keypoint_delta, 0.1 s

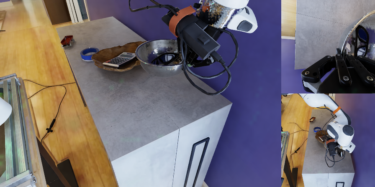R 117 289 470, -24 92 30, -56 -38 74, 8. Camera 432, -4 64 77, 100 6 0

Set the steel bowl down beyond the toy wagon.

R502501500496496506505503494
